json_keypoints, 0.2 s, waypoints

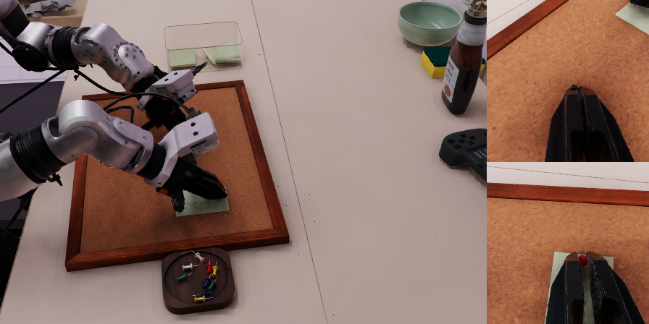R 399 -152 31, 76 12 -64, 16 -99 0, 7. L 368 -32 22, 61 -54 -58, -67 -74 -1, 0. Camera 396 -746 592, 5 76 -65, 100 -8 -1
{"right": {"points": [308.7, -166.2, 108.5, 397.3, -138.3, 31.3, 401.7, -164.8, 31.4]}, "left": {"points": [295.1, 32.2, 92.6, 361.3, -39.8, 22.3, 374.7, -25.0, 22.6]}}

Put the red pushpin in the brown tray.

{"right": {"points": [301.9, -183.3, 130.2, 394.7, -158.5, 57.7, 397.9, -178.2, 57.7]}, "left": {"points": [291.9, 33.7, 86.0, 355.5, -37.1, 12.2, 369.0, -22.3, 12.3]}}
